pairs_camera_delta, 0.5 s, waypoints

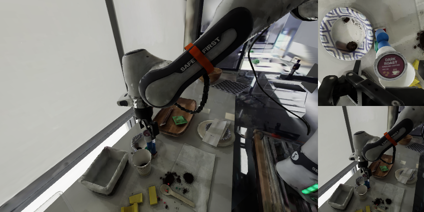R -53 127 514, 6 83 55, 63 40 -66, 88. Camera 579, -6 -83 -56

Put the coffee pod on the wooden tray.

position x=+2 y=+0 z=-1 rotation rx=+0.1 ry=+0.0 rz=-0.1 grip=-40
